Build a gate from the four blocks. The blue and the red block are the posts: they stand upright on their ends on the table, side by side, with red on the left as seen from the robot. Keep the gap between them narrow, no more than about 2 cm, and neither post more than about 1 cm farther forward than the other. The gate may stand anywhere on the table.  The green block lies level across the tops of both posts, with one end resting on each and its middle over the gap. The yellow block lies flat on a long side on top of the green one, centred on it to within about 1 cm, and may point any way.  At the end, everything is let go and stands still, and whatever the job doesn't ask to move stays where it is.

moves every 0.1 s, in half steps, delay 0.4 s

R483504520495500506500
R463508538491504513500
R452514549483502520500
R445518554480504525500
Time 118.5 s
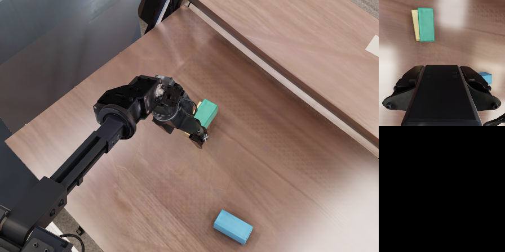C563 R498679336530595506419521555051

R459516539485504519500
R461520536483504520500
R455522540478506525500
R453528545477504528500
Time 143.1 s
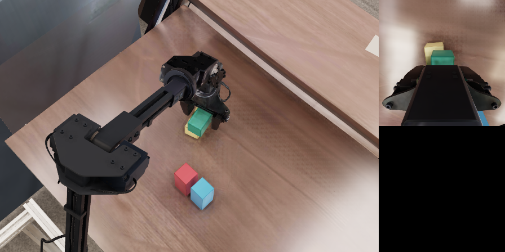C563 R505698354501600500415501553045

R500502500500502500491
R500502500500500500491
R499482498
R500464494500496500490
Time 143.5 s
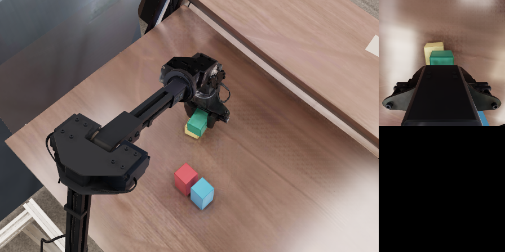C563 R505699354501600500415501553029

R498458486501482502490
R500452477500472500490
R499456467500468500490
R497464461502466499490
R499474452500466500490
R498478451500466500490
R496484451500468500490
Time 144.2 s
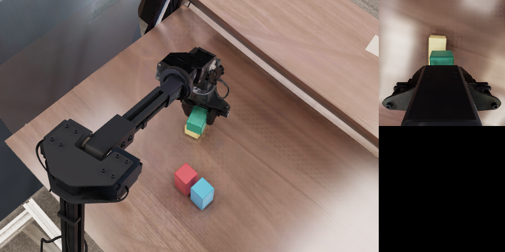C563 R504692352501600500407501538029

R496486451500468500490
R498490451500466500490
R499492452502466499490
R500492458502468499490
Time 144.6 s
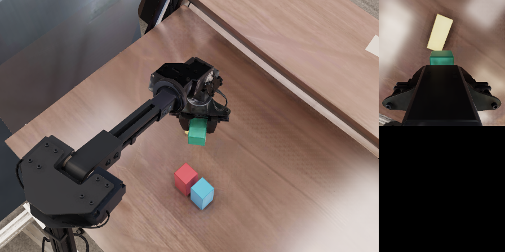C563 R502688343501600500401501511029

R501492462504468499490
R501494466504466499490
R501496466501466498490
R500496471502466499490
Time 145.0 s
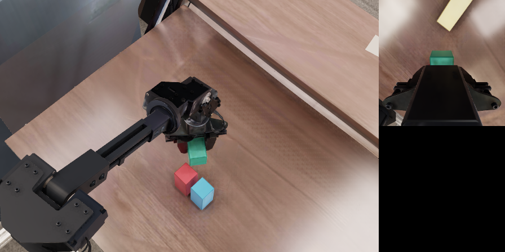C563 R501688334500600498401500483029

R501496475504468499490
R502498477503468497490
R500500479502470499490
R502498487502482499490
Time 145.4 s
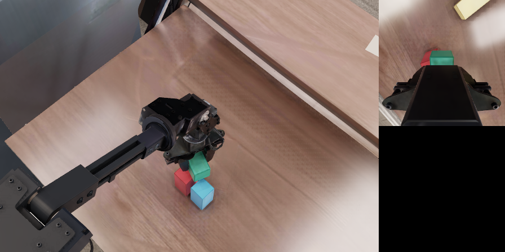C563 R500688327500600498410499457029

R503502489504488499490
R501506489504484499490
R502502491502490499490
R503504497
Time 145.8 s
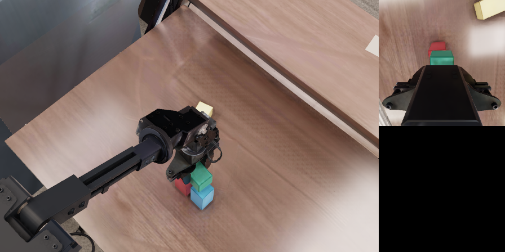C563 R500688323500600498423499437029

R502506499
R501504498
hold
hold
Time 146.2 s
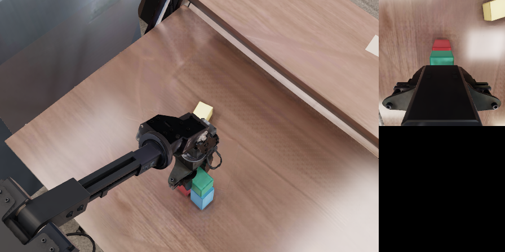C563 R500689322500600499429499430029

hold
R501500498502502499514
R502500499502502499512
R500498500500500500507
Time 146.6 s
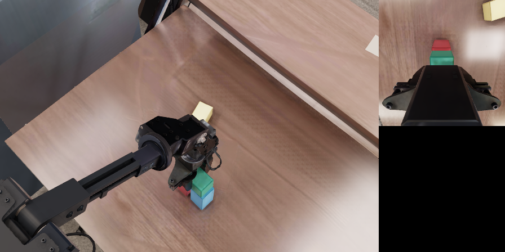C563 R500690322501600499429500430029

hold
hold
hold
R501478504500502500511
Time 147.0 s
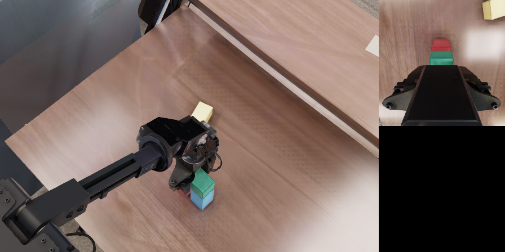C563 R500690321501600500428500430040

R500456508500502500511
R500450527500512500506
R501454548500522500500
R501476562500528500500
R500498571499530502500
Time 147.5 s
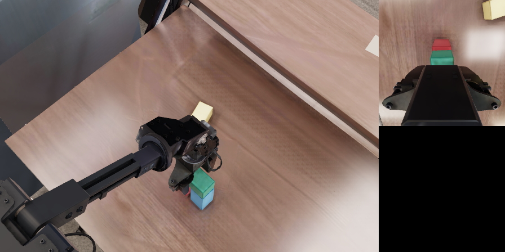C563 R500688321501600499428500430047

R497514568497528503500
R496520564497530503500
R496520557497530503500
R499522552497530503500
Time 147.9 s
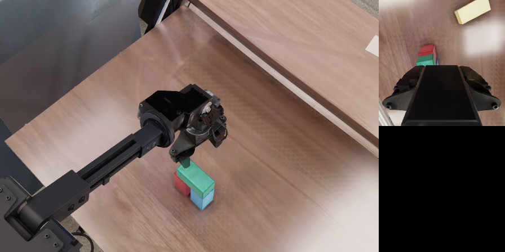C563 R502680330503600502417503445050

R496522545497532503500
R495524541498532501500
R495524539498530501500
R497524534498530501500
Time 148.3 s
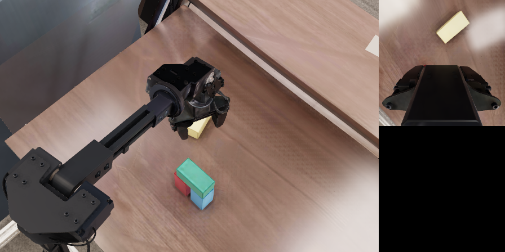C563 R503683342502600501406502466050

R498524530500532500500
R496524528500532500500
R495522524500532500500
R495524520500532500500
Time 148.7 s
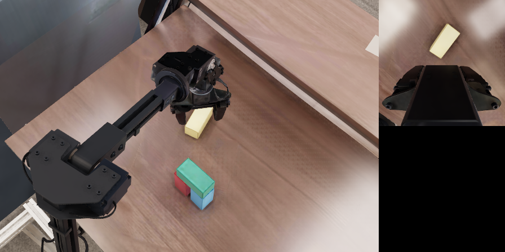C563 R503688349500600499400500491050

R495522518500532500500
R494520514500528500500
R493512512500518500500
R495512510500518500500
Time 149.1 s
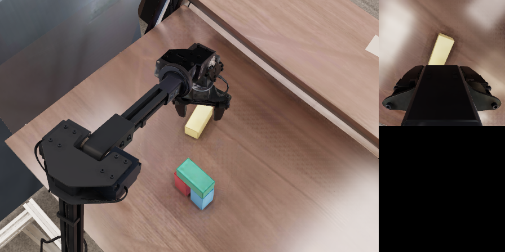C563 R503692353500600499401500516050

R496514509500526500500
R495512510500518500500
R494512508500508500500
R494514508500508500500
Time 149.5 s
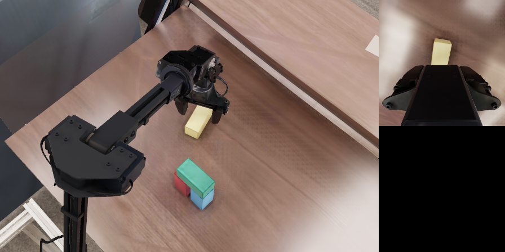C563 R503695354500600499406500534050

R495510506
R493506506
R493504506
R493504506
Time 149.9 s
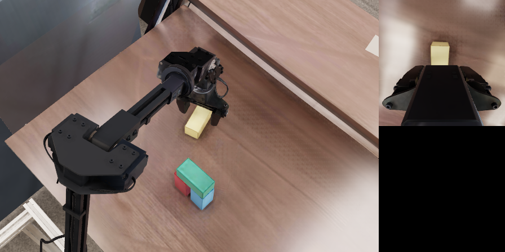C563 R504697355500600500411500545050

R493504506
R493502506
R495502504
hold
hold
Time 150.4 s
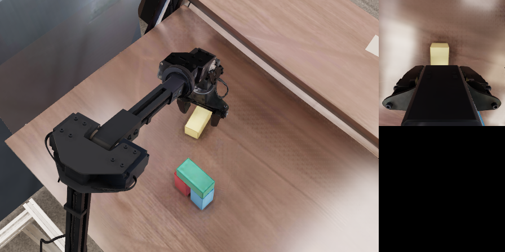C563 R504698355500600499411500546050

hold
R500516500
R500530500
R498530501
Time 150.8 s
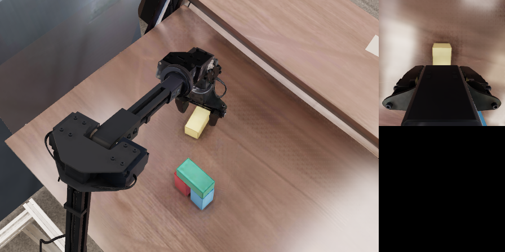C563 R503698355500600499411500546050

R497528497
R499522496
R499516498
R499512498500500500493
R499508496500500500493
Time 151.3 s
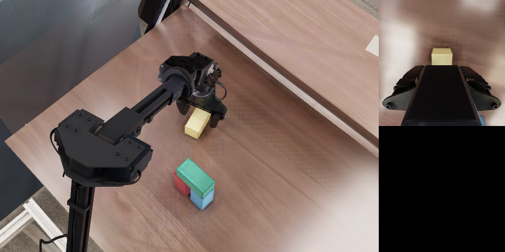C563 R504702356501600500411501546050

R499506496498500501472
R499502498498500501475
R499502498498498501487
R499500498500498500491
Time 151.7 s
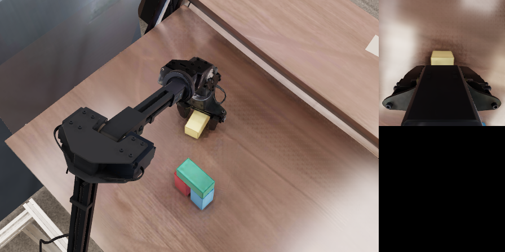C563 R504705356501600501411501546046

R499502498500500500491
R499502498498500501491
R499476496
R498452494
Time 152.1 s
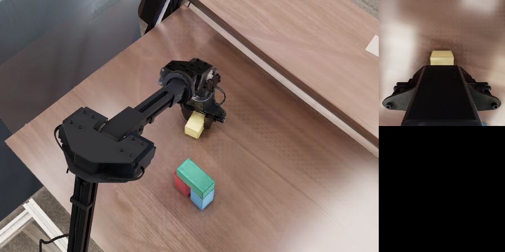C563 R503706356501600501411500546028

R499426484
R502404479
R506406469
R504420457
R505438444
R505452438
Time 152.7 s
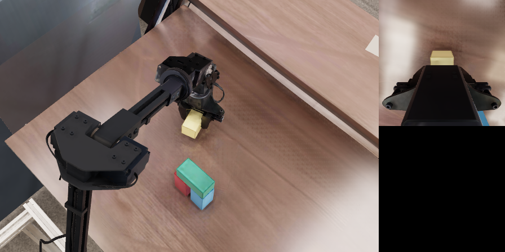C563 R502698354499600497411500546028

R503466439
R501474439
R502480443
R501482448
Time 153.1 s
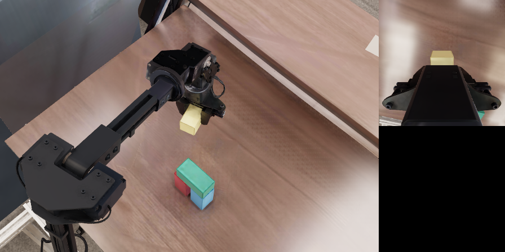C563 R502684347501600500411500546028

R502484449
R501486454500500500490
R502490458
R501494460
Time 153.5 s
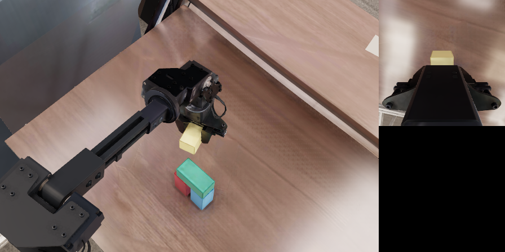C563 R501680336501600500411501546028

R500496465
R501498466
R500502473
R502504479
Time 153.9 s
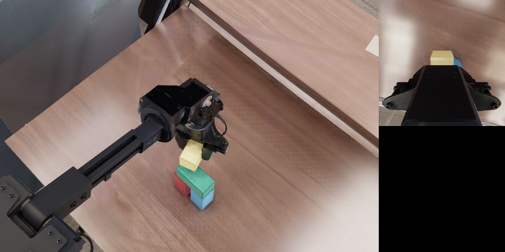C563 R501679329501600500411501546028

R504502486
R504502491
R504506493
R504506493
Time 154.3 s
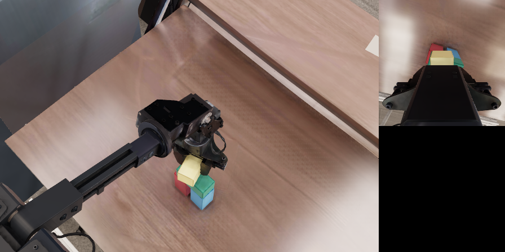C563 R501680323499600498411500546028

R505506494
R503508497
R503504497
R503500497
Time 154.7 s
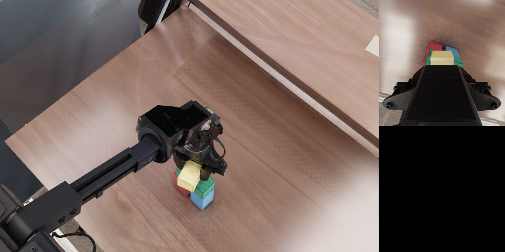C563 R501682322499600498411500546028

R503498497
R503498497
R503498497
R503498497
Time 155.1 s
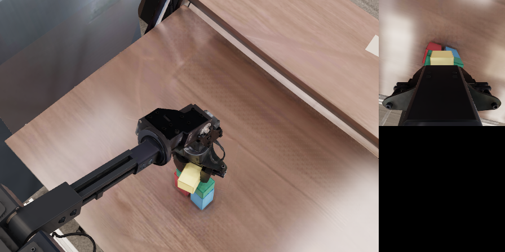C563 R501683321500600499411501547028

R503498497
hold
hold
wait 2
R500500500502500499514
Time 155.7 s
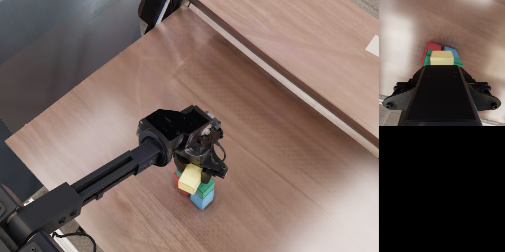C563 R501683321500600499411500547028

R500500500502500499512
R500500500500500500508
hold
hold
hold
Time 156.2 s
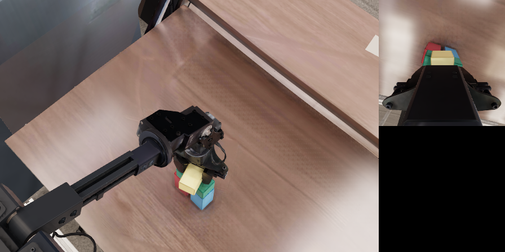C563 R501683321500600499411500546035

R500482500500500500511
R500462500500500500511
R500434500500500500506
R501414502
R502444501
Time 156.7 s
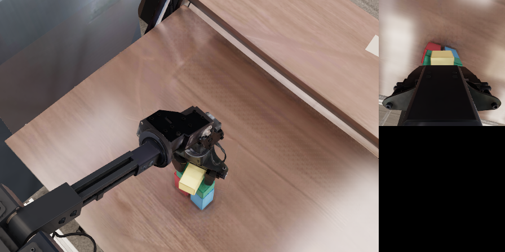C563 R501683321500600500411500546042

R500480500
R498498499
hold
hold
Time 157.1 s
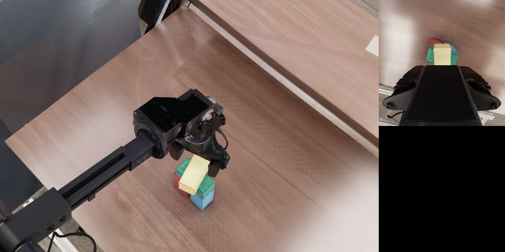C563 R501671321501600500411500546050

hold
hold
hold
hold
hold
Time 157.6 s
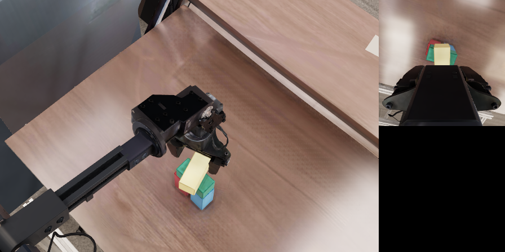C563 R501670321501600500411501546050

hold
hold
hold
hold
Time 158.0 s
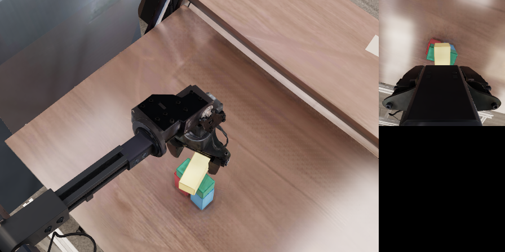C563 R501670321501600500411500546050

hold
hold
hold
hold
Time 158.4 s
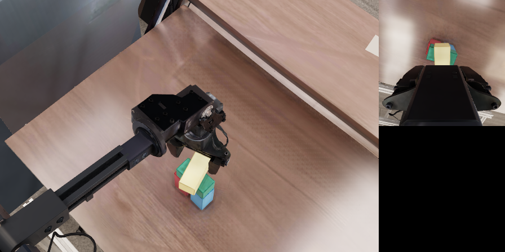C563 R501670321501600500411500546050

hold
hold
hold
hold
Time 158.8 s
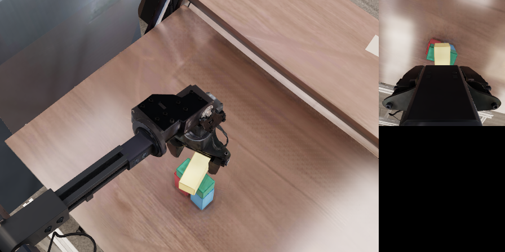C563 R501670321501600500411500546050

done
